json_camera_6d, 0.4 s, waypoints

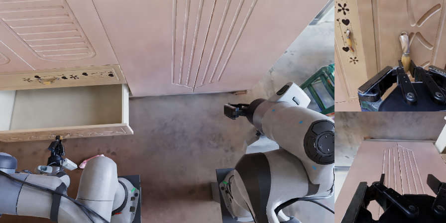R 238 -21 678, -4 -21 98, -100 8 -2, 88. L -622 154 1239, -9 -88 47, 3 47 88, 19. Camera 1445, -1 -31 -95
{"right": {"position": [0.238, -0.021, 0.678], "rotation": [0.069, 0.976, 0.207, -0.997, 0.075, -0.023], "gripper": 0.088}, "left": {"position": [-0.622, 0.154, 1.239], "rotation": [0.995, -0.099, 0.013, 0.035, 0.467, 0.884], "gripper": 0.019}}

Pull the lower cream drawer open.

{"right": {"position": [0.238, -0.021, 0.678], "rotation": [0.069, 0.976, 0.208, -0.997, 0.075, -0.023], "gripper": 0.088}, "left": {"position": [-0.612, 0.157, 1.236], "rotation": [0.997, -0.076, 0.025, 0.014, 0.468, 0.884], "gripper": 0.000}}
